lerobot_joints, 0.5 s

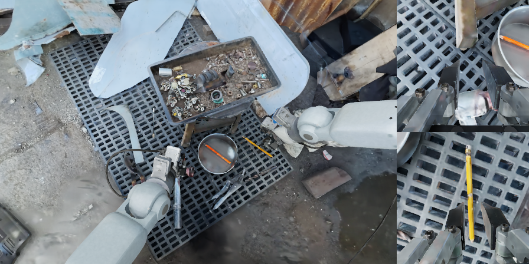R joints 20 61 -114 78 92 -20 -1, 457 -193 56, 12 15 -98, 79 -61 0, 19. L joints 71 -51 5 -101 -48 25 -16, 405 126 93, 59 -32 -74, -30 -94 16, 25. Camera 160 192 1006, 34 -14 -93, -5 -99 13
{"right_j1.pos": 19.7, "right_j2.pos": 60.6, "right_j3.pos": -113.9, "right_j4.pos": 78.3, "right_j5.pos": 91.8, "right_j6.pos": -20.5, "right_j7.pos": -1.3, "right_grip.pos": 19, "left_j1.pos": 71.2, "left_j2.pos": -51.1, "left_j3.pos": 4.8, "left_j4.pos": -101.1, "left_j5.pos": -48.0, "left_j6.pos": 24.6, "left_j7.pos": -15.9, "left_grip.pos": 24}

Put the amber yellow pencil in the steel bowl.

{"right_j1.pos": 15.5, "right_j2.pos": 62.6, "right_j3.pos": -113.8, "right_j4.pos": 73.8, "right_j5.pos": 91.6, "right_j6.pos": -18.7, "right_j7.pos": -1.9, "right_grip.pos": 20, "left_j1.pos": 71.2, "left_j2.pos": -51.1, "left_j3.pos": 4.8, "left_j4.pos": -101.1, "left_j5.pos": -48.0, "left_j6.pos": 24.6, "left_j7.pos": -15.9, "left_grip.pos": 25}
